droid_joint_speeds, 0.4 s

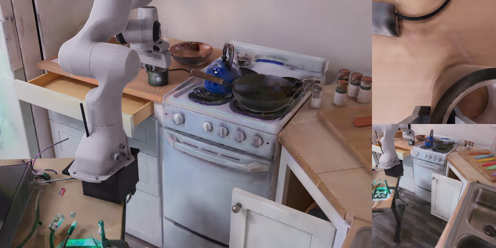R joints 1 38 11 -111 -13 148 76, 601 126 42, 0 0 -100, -18 -98 0, 12. Camera -1102 -704 856, 81 31 -50, 36 -93 0

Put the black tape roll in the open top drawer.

[-0.02, -0.10, 0.03, -0.03, 0.02, -0.07, -0.01, 1.00]
